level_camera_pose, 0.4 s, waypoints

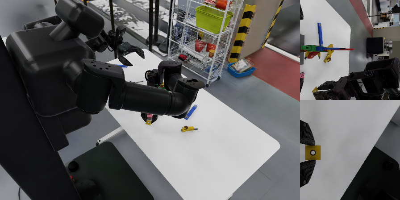R 5 862 751, -9 96 -25, -95 -1 33, 27. L -45 704 1041, 71 29 -64, -67 0 -74, 94. Camera 924, 1 69 73, 100 -1 0
R501715438491596475405499533027 L489676510571529436433500426094

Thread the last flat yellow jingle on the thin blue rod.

R499686447483597481426500567000 L489676510571529436433500426093
